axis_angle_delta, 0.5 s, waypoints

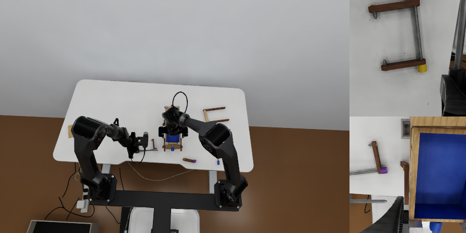R 272 -22 184, 0 1 -100, 7 -100 0, 98. L 208 179 98, -7 -13 -99, -99 -6 8, 14. Camera -146 -27 1200, 47 0 -89, 5 -100 2

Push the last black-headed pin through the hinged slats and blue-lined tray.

right position: 0.0 -0.1 -4.1; rotation: -0.54 0.52 -0.66 0.7; gripper: 9.9
left rotation: 0.02 0.11 0.99 0.2; gripper: 0.0
